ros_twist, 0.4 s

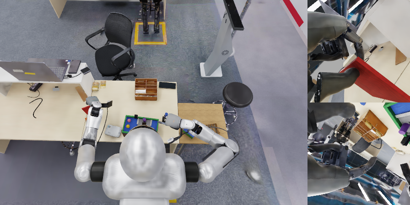R 343 -127 261, 44 15 -88, 22 94 27, 85, tips 53 94 121, 46 197 108, 15 109 55, -1 115 59, -24 114 57. L 538 431 171, -4 50 -87, -93 -34 -16, 6, tips 39 -124 81, 42 -129 122, 17 -105 64, 1 -110 63, -23 -110 63. Camera -118 -38 1402, 48 0 -88, 1 -100 0

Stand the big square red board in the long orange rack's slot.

right_twist: {linear: {x: 0.000, y: 0.000, z: 0.000}, angular: {x: 0.00, y: 0.00, z: 0.00}}
right_gripper: {position: 0.092}
right_thumb: {thumb_x: 0.000, thumb_y: 0.000, thumb_z: 0.000}
right_index: {index_x: 0.000, index_y: 0.000, index_z: 0.000}
right_middle: {middle_x: 0.000, middle_y: 0.000, middle_z: 0.000}
right_ring: {ring_x: 0.000, ring_y: 0.000, ring_z: 0.000}
right_little: {little_x: 0.000, little_y: 0.000, little_z: 0.000}
left_twist: {linear: {x: -0.035, y: 0.034, z: -0.036}, angular: {x: 0.00, y: 0.12, z: 0.18}}
left_gripper: {position: 0.000}
left_thumb: {thumb_x: 0.000, thumb_y: 0.000, thumb_z: 0.000}
left_index: {index_x: 0.000, index_y: 0.000, index_z: 0.000}
left_middle: {middle_x: 0.000, middle_y: 0.000, middle_z: 0.000}
left_ring: {ring_x: 0.000, ring_y: 0.000, ring_z: 0.000}
left_little: {little_x: 0.000, little_y: 0.000, little_z: 0.000}
